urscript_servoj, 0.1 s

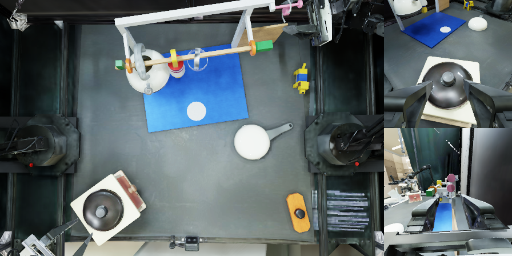R joints -89 25 29 97 109 -141, 327 -246 226, -15 94 32, 99 16 -1, 53. L joints -81 7 20 45 103 -134, -221 285 185, 61 -60 -52, -70 -71 -1, 46. Camera 3 -10 870, 6 1 -100, 0 -100 -1
servoj([-1.5476, 0.4315, 0.5013, 1.6922, 1.8997, -2.4582]) # right
rq_move(41) # right
servoj([-1.4117, 0.1135, 0.3489, 0.7790, 1.7978, -2.3347]) # left
rq_move(68) # left

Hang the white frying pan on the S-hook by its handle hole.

servoj([-1.5556, 0.4308, 0.4987, 1.6881, 1.9092, -2.4575]) # right
rq_move(40) # right
rq_move(65) # left
